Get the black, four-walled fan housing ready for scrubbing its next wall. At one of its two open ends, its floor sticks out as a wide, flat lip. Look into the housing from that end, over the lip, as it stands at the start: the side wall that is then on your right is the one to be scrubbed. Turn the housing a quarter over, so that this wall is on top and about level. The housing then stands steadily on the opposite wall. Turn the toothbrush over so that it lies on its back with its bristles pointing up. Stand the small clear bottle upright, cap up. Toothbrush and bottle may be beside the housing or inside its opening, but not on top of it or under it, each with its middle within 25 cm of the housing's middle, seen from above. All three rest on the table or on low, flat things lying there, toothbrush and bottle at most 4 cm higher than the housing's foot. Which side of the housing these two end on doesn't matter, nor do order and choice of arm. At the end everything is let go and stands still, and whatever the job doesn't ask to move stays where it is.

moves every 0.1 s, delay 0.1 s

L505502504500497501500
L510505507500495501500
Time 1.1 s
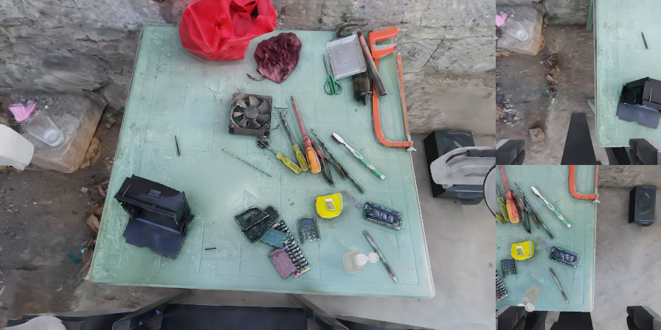C568 R600640296500600499600500498078e595554181 L386638307500600501600500494078e380553192

L525511517501487502500
L538518526500480504500
L554525535500473505500
L564530542500468505500
L570534540499465505500
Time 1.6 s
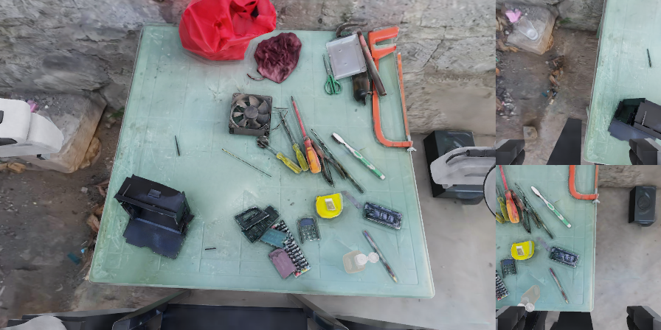C568 R600640296500600499600500498078e595554181 L399643314494600504598506518078e384551201

L572537536499464504500
L573538525499463504500
L572538517500464505500
L570537504500464506500
L569536495501464506500
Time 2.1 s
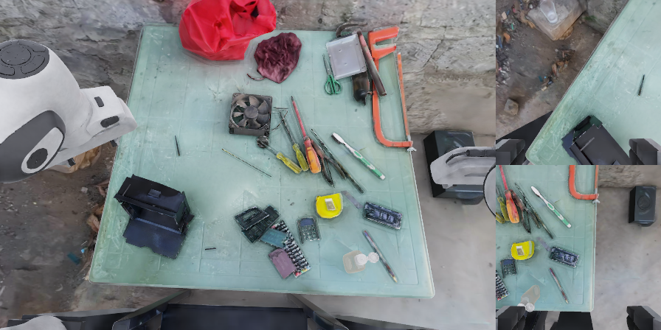C568 R600640296500600499600500498078e595554181 L427656319486599501580510559078e390548222

L567535482501463506500
L566533473501463507500
L561530468501466506500
L555527466500469507500
L541520473499476506500
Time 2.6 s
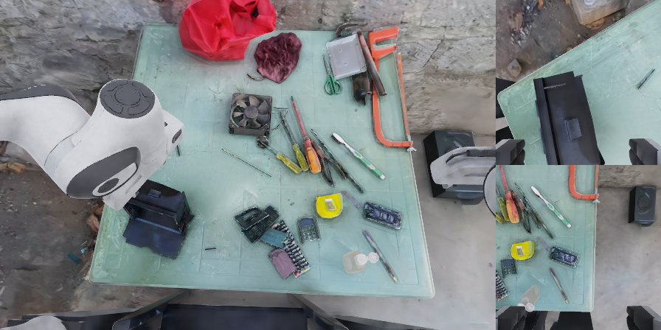C568 R600640296500600499600500498078e595554181 L451667307481598497547512587078e394549235

L528515481499482505500
L514508492499489504500
L505504498499493504500
L501502500499496503500
L500500500499498503500
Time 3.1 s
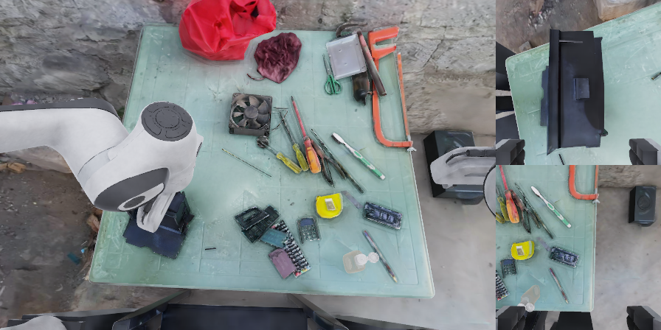C568 R600640296500600499600500498078e595554181 L458671302480598494533512593078e396550241

L499500500499499503500
L499500500499499503500
L500501500499499503500
hold
hold
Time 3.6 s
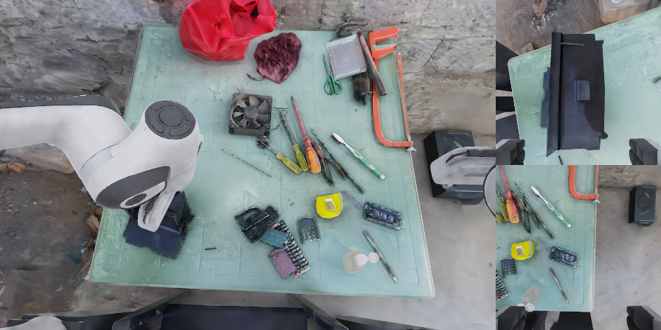C568 R600640296500600499600500498078e595554181 L457671303477597494532514594078e396551242

L501501499
L500505498
L498510498
L495522497
L493533497
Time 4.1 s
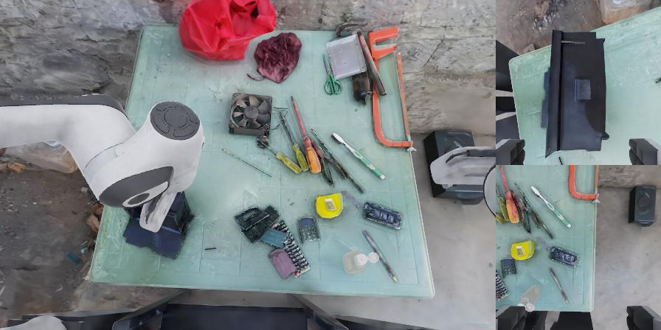C568 R600640296500600499600500498078e595554181 L457673302476597493532515594078e397551245

L492537497
L492537497500500497500
L494529498501500497500
L496522498501500497500
L498513499502500497500
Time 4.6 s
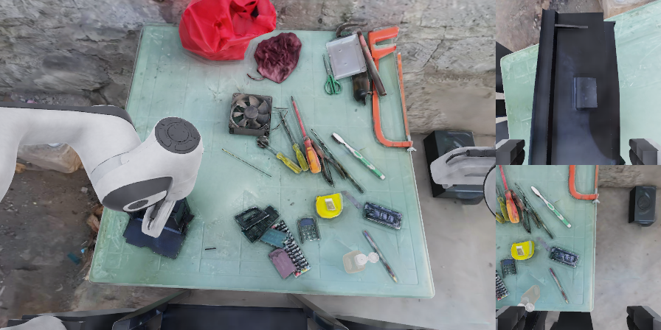C568 R600640296500600499600500498078e595554181 L455684301475596492532516593078e397554252

L499508499502500497500
L499504500502501497494
L498502500502501497494
L498502500502501497487
L498502500502501498487
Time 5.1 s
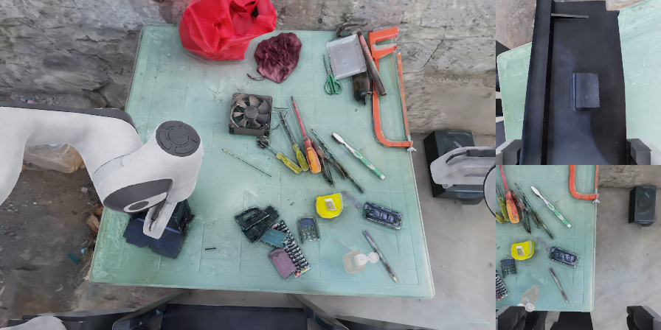C568 R600640296500600499600500498078e595554181 L455686301476597492532516593068e397555254

L497502499502501498487
L497502499502500498494
L497502500502500498494
L497495500501500498494
L496489500501500499504
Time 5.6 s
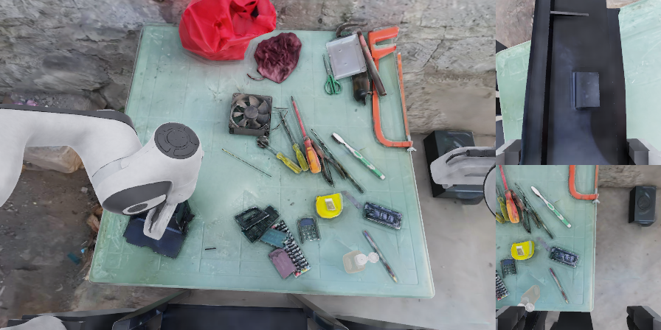C568 R600640296500600499600500498078e595554181 L455686301477597493532515594067e397554253

L496484501
L497478500
L497480499
L496483498
L496487497
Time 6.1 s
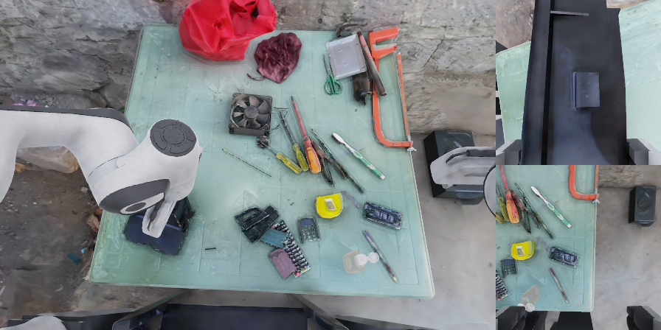C568 R600640296500600499600500498078e595554181 L455682302478597495532512594067e397553251

L496490496
L497492495
L497492496
L497492496
L498494497
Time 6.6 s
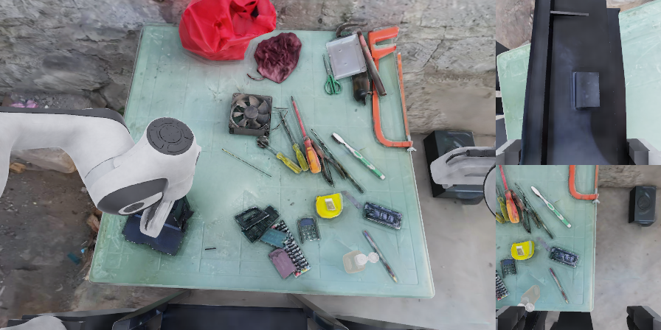C568 R600640296500600499600500498078e595554181 L455681302478597494532513594067e397553249

L498496498
L499498499
hold
hold
L500502501
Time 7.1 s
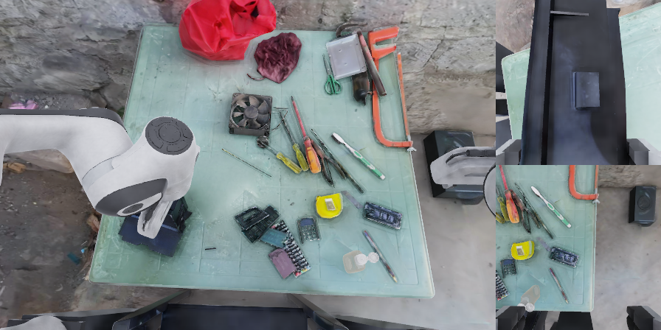C568 R600640296500600499600500498078e595554181 L454679301477597494532514594067e397552247

L501502501
L501502501
L502502500
L502502500
L502502500
L501502501
L501502501
L500499501499501497500
L500496502498501495500
L497488503495502489500
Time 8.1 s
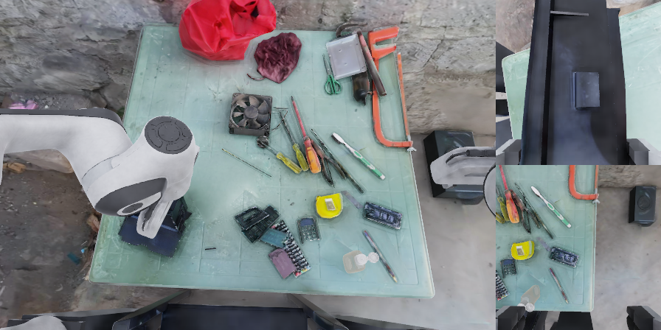C568 R600640296500600499600500498078e595554181 L454680301478597492533515593067e396552246

L494481504493503483500
L490475506493504478500
L485473507493505476500
L482475507494505475500
L481478506493505475500
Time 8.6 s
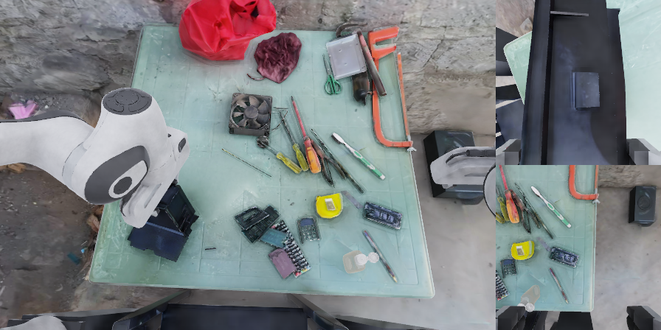C568 R600640296500600499600500498078e595554181 L453673302504597476541520589067e394550242

L480481505491506475500
L480484505490506475500
L481487506489505475500
L483489507489505474500
L486492508488505474500
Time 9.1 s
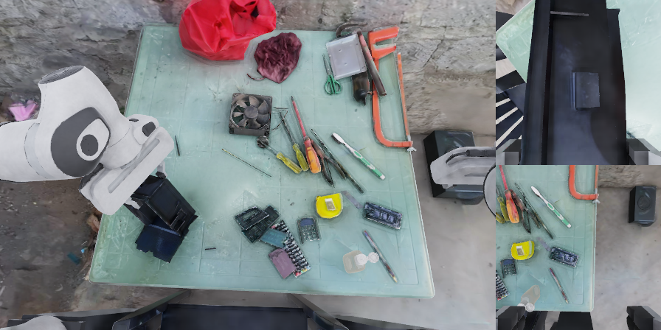C568 R600640296500600499600500498078e595554181 L447669303532586461553518583067e391549241

L488495510488505473500
L489500512487505473500
L489504513486504472500
L490509514486504472500
L490512514485504472500
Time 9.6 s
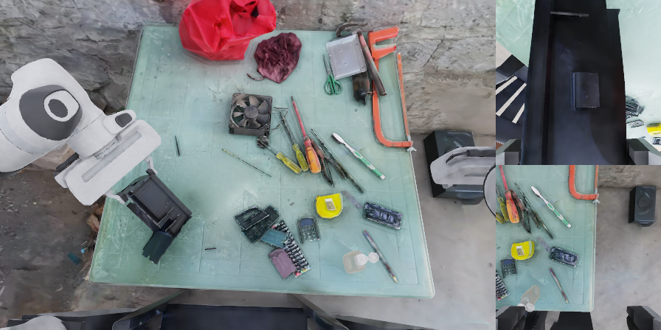C568 R600640296500600499600500498078e595554181 L442667305553564445564512576067e386552251

L491516515485504472500
L491518515485504472500
L492523515485504474500
L493527514486504475500
L495532512489503482500
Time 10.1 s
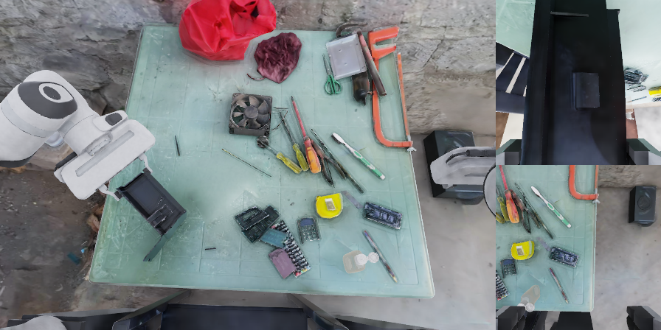C568 R600640296500600499600500498078e595554181 L438673307566533432571502570067e379562270

L496536510492502488500
L497533507495502494500
L497526504497503497500
L495518503498503500500
L494513503499503501500
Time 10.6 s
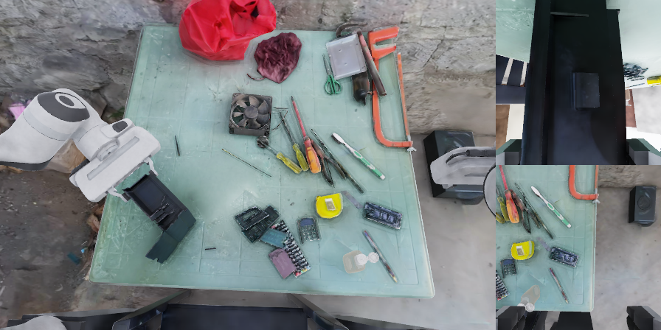C568 R600640296500600499600500498078e595554181 L439682309569520431571499571067e375573283

L494509502500503502500
L494507501500503502500
L494506500500503503500
L494506500500503503500
L494506500500503503500
L494506499500503503500
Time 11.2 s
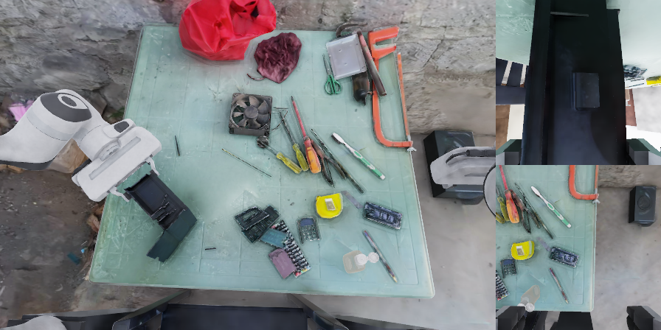C568 R600640296500600499600500498078e595554181 L439683310569520430571498570067e375574284

L495505500499502502500
L497504500
L499502500
hold
hold
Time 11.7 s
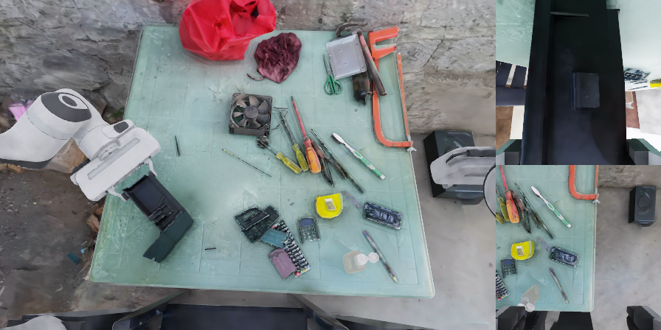C568 R600640296500600499600500498078e595554181 L438684310567521429572499569067e375575285

hold
hold
hold
L500500500500500501514
L500500500500500500511
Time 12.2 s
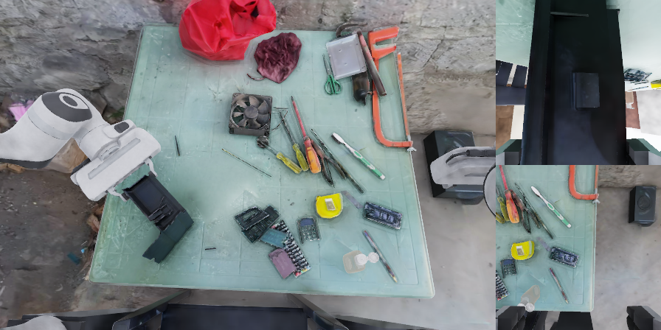C568 R600640296500600499600500498078e595554181 L438684310567521429573500569069e375575285

L500500500501500500509
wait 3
R496504498498500500500 L496499505
R493508497496499500500 L491497509
R482520493490498499500 L480493520
R471531488484498499500 L470489529
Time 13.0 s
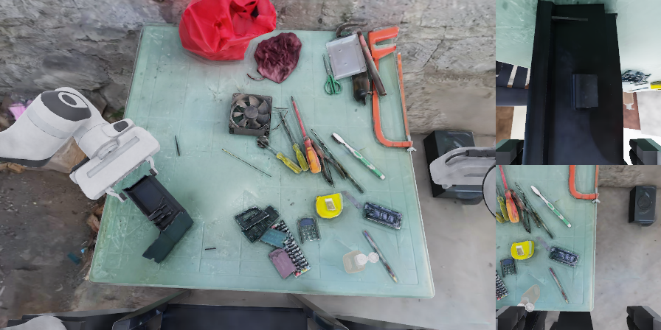C568 R599641295501600497600499499078e595553184 L436684312567522429573500568078e375574284

R458545484476497499500 L465479528508503501500
R449554481471497498500 L465471524516505503500
R445559481468497498500 L470463514524508505500
R443561483467497497500 L475456505530510506500
R443561485466497497500 L478452498533511507500
